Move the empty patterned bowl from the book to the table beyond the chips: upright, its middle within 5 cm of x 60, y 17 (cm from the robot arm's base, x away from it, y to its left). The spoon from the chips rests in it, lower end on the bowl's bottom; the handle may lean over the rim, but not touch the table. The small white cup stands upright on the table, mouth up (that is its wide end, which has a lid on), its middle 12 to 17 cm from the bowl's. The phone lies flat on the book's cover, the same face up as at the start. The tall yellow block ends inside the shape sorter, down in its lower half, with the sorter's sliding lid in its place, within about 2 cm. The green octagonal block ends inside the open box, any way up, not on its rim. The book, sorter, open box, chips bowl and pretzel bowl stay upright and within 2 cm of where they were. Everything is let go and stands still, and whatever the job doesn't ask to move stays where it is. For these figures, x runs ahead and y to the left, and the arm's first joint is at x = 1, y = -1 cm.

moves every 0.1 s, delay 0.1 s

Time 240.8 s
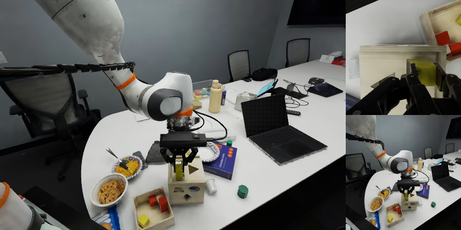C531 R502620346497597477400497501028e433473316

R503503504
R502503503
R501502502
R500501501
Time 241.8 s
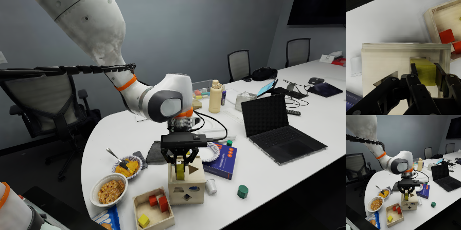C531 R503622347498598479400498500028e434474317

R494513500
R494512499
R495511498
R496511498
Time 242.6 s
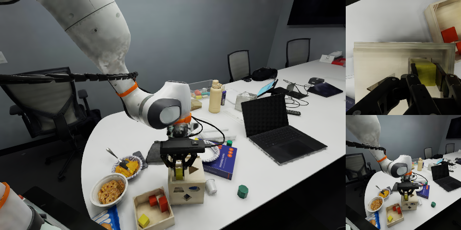C531 R502628347498598478400498500028e436476321

R497501498
R497500498
R497500498
R497500498
R497500499
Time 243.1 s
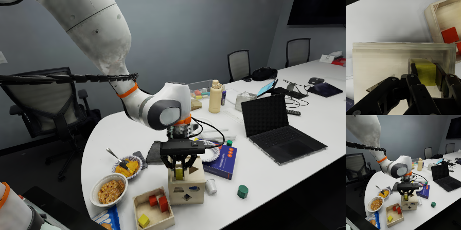C531 R502628347498598478400498500028e436477321

R498499499
R498499500
R498498500
R498498500
R499498500
R499498500
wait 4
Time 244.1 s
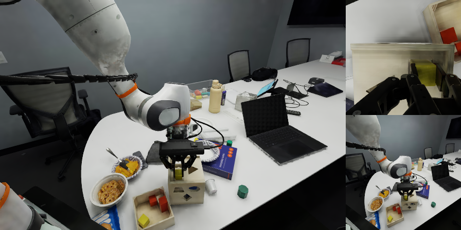C531 R501628347498598479400498500028e436476321

hold
hold
hold
R500500500500500500514
R500500500500500500510
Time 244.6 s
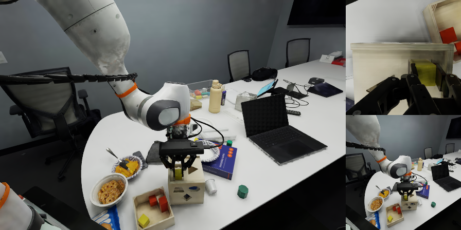C531 R501628347498598479400498500028e436476320

R500500500500500500510
hold
R501500499
R501500499
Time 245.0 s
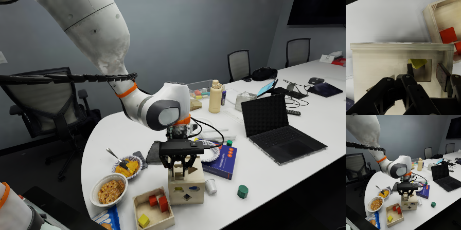C531 R501628347498598479400498500038e436476320

R501500499
R500500500
hold
hold
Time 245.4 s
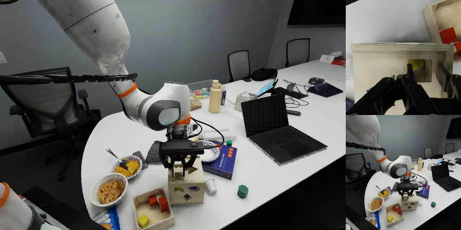C531 R501628347498598479400498500038e436476320

hold
R500494500
R500488500
R501478500
R501471499
R516473498499498500505
R531478496499495500505
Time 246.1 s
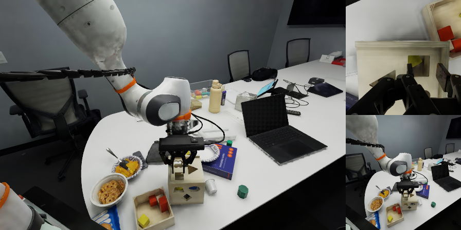C531 R501622348498598480400498501039e434474317

R538485495498494500500
R547494494498493500505
R552500496497493500505
R554505497497492500500
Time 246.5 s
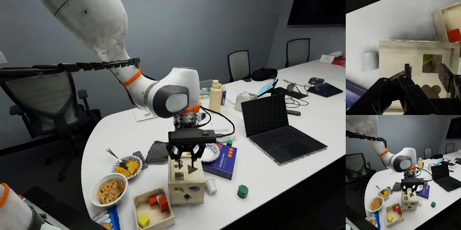C531 R512616347500598481400499496048e436474316

R556510499497492500506
R557513501497492500506
R556514502498492501500
R555519503498492501500
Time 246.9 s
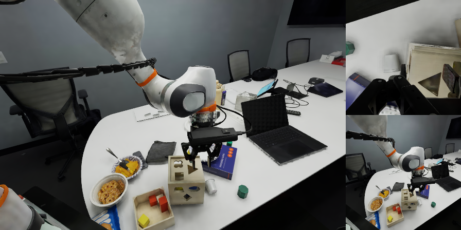C531 R526617345502598481401500489054e442478318

R554523504498492501500
R552526504498492501500
R550532505498491502507
R549536505498491502507
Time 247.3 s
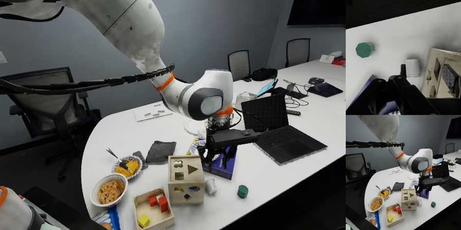C531 R538620345504598480401501483055e449484321

R548538505499492501505
R547540505499492501500
R546542506499492501500
R544541506499492501500
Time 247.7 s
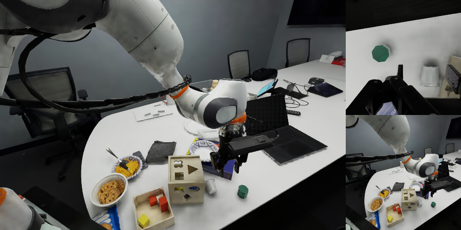C531 R551628344505598480403500476061e458494324

R534535507499493501500
R530532506500494501500
R526529507500495501500
R524526506500495501500
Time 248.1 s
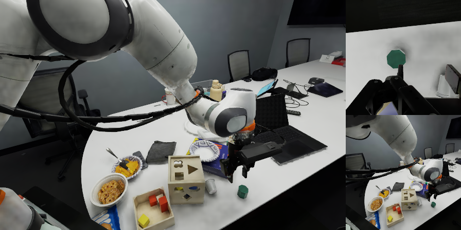C531 R559635344506598480404500471061e464502325

R521524505500496501500
R518523505500496501500
R515521505499496501500
R513520505499496501500
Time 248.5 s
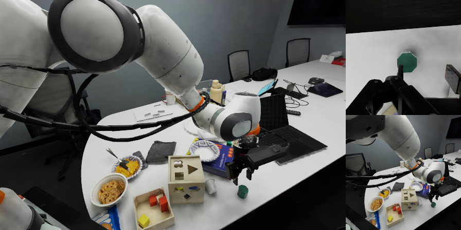C531 R564639345507598480405501469061e467507325

R512519505499497501500
R511519504500497501500
R511518503500497502500
R509516503500497502500
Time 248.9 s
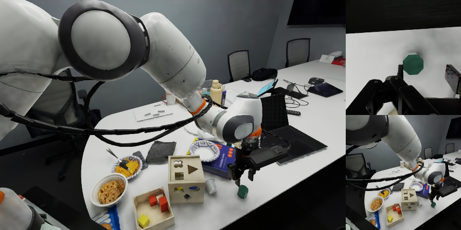C531 R566641345508598480405501467061e469510326

R507514503
R505513504
R503513505
R502512504
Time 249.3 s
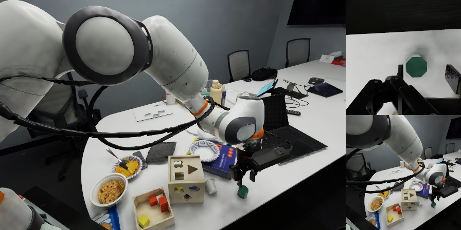C531 R567642345508598481406501467061e470511325

R502511503
R502508502
R502504501
hold
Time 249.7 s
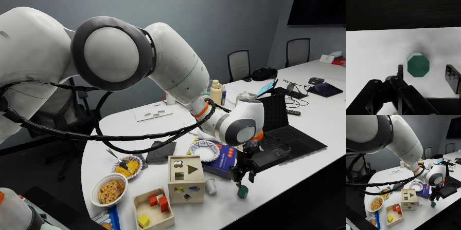C531 R568645346507598481406499465061e471514326

R500498499
R500497499
R499498499
R498498499
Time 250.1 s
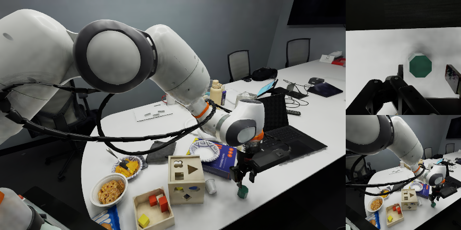C531 R568645346507598481406499465061e471515326

R498499499
R498499499
R498499499
R498499499
R498499499
R498508500
R498516501500499500500
R499520501
R500523502
R503523503
R506520504
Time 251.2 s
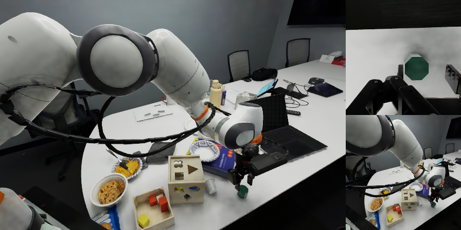C531 R566649345505598480406497465061e472516326

R508518505
R509517505501500497500
R509515505501500497500
R509514505501500497500
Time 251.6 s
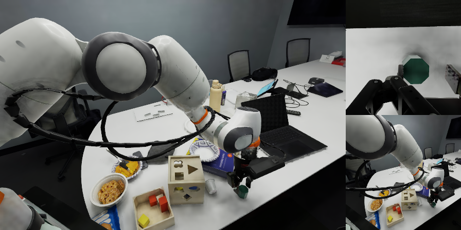C531 R566653345505598479407497464061e472519327

R509513505501500497500
R509511505501500497500
R509509505501500497500
R509508505
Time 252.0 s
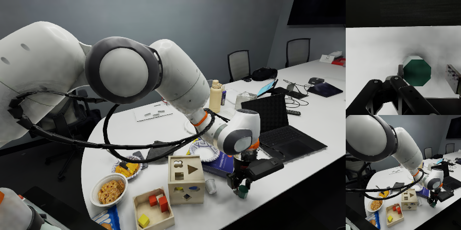C531 R566655345505598479407497464061e473520327

R508507505
R507507504
R504506502
R503503501501501499460
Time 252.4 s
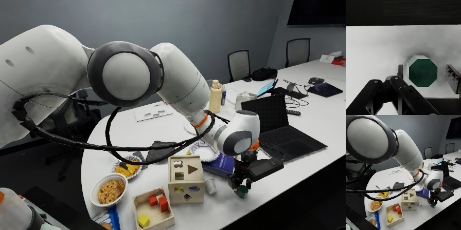C531 R568656346507598480407499464061e473522327

R501501500500501500460
R500499500500501500460
R499499500500500500460
R498499500500500501462
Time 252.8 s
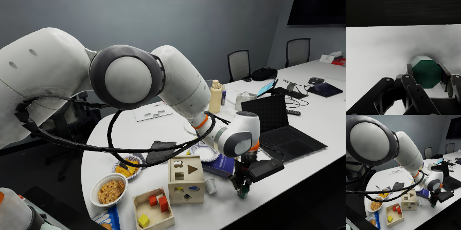C531 R569657346508598480407500464038e474523327

R498499500500500501463
R498499499500500501463
R498499499500500501463
R498499499
R498499499
R498499499
R498499499
R498499499
R498499499
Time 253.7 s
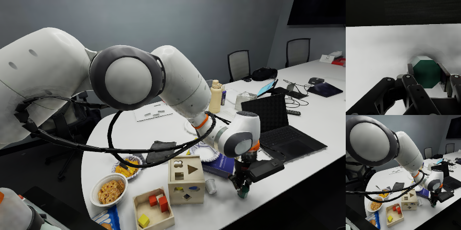C531 R569657346507598481406500465037e474523327

R498499499
hold
hold
R499484500
R498469500
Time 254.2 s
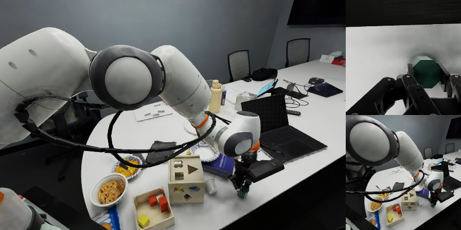C531 R568657346507598480406499465037e473522327

R488453497500502500490
R476441493500503500490
R460436488499506500490
R448435485499508500490
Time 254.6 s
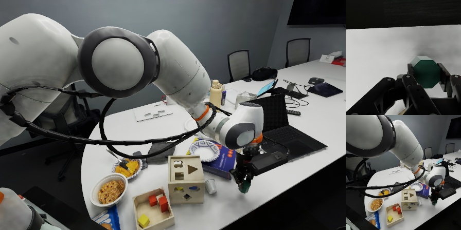C531 R566644346506598482406499467037e469512326

R440435482498510499490
R437436479498511499490
R451453482498509499490
R450455481498509499490
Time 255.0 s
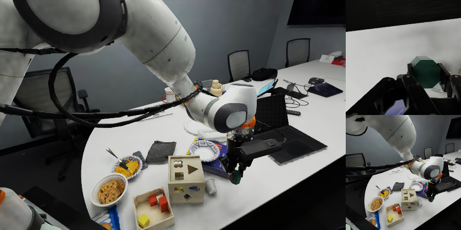C531 R552626344503598481403498475037e459495323

R448455479498510498490
R447458479498510498490
R447461481499509498490
R448465482500509498490
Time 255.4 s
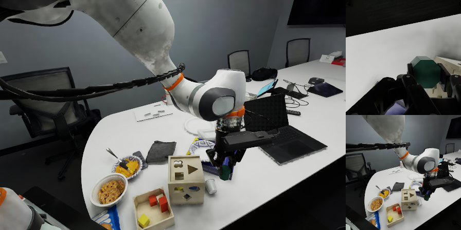C531 R541617340502598479402498482037e450484319

R461475485500507498490
R461480485500507498490
R459484484500507498490
R454485484500508497490
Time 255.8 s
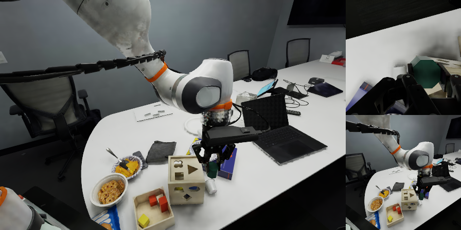C531 R529610337500598479401498488037e441475313

R464488487500507497490
R462491488501507497490
R460495488501507497490
R456499486501508497490
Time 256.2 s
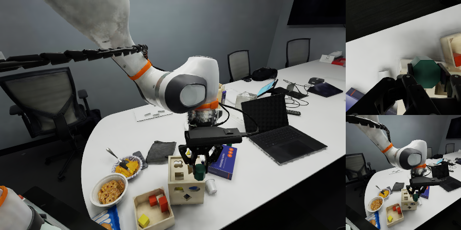C531 R516608333498597478400497495037e433470307

R467499490501506497490
R467504491502506496490
R467509491502507496490
R464513490502507496490
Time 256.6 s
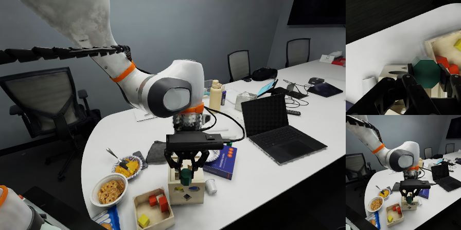C531 R506609330496597477400496500037e429468303

R463519491502508496490
R463523492503508496490
R468523493503508496490
R470527493503508496490
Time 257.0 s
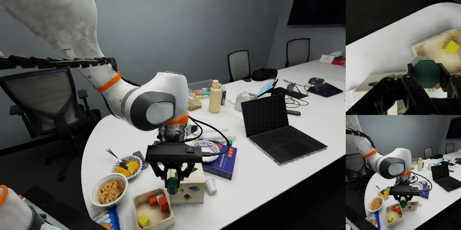C531 R493617326495597477400497508037e427467302

R472530494502508496490
R477529495502507496490
R480534496502506497490
R483539496502506497490
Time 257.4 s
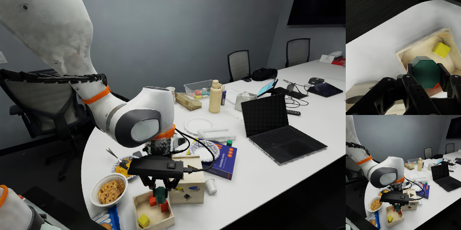C531 R485624324495597478401498513037e428468303

R490531498501505497490
R495529500501504497490
R500528502501504497490
R503527503501503497490
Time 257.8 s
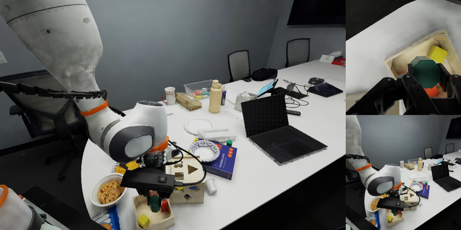C531 R480634323495597478401498516037e433471310

R504528503501503498490
R505526505501503498490
R507524506501502497490
R509522505501502497490
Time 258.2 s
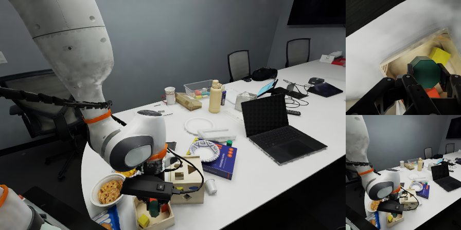C531 R479640322494597478401498516037e438475315

R509521504501502497490
R509521504501503497490
R509521504501503498490
R509520504502503498490
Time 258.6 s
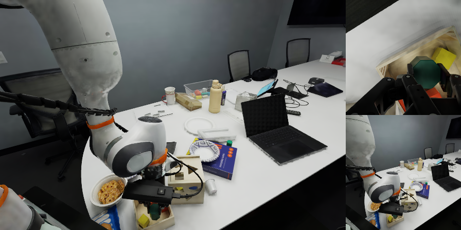C531 R479646322494597478401498516037e442479320

R509519504502503497490
R509516503502502497490
R509515503501502497490
R508514504501502498490
